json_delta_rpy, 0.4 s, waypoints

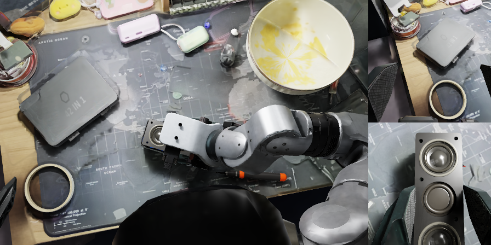R 174 1 55, 27 52 -81, 89 -46 0, 47. L 164 283 181, 75 -30 -59, -36 -93 1, 82. Camera 104 6 719, 15 -3 -99, -19 -98 0

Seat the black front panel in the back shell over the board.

{"right": {"position": {"x": 2.6, "y": 3.9, "z": -6.3}, "rotation": {"roll": -0.2, "pitch": 0.1, "yaw": 0.2}, "grip": 0.37}, "left": {"position": {"x": 0.0, "y": 0.1, "z": 0.0}, "rotation": {"roll": 0.1, "pitch": 0.0, "yaw": 0.0}}}
